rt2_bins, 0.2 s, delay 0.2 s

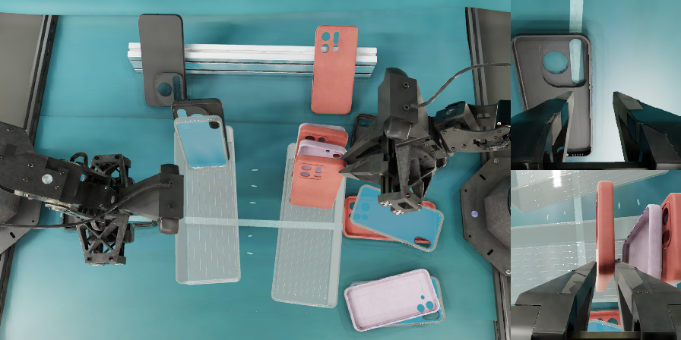R 32 -144 179, -5 72 -69, 98 -10 -18, 11. L -42 187 96, -1 -4 -100, -100 -7 2, 28. Camera -158 -31 790, 28 3 -96, 4 -100 -2

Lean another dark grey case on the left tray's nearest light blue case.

0 128 128 128 128 128 128 255 128 128 128 128 127 128 147
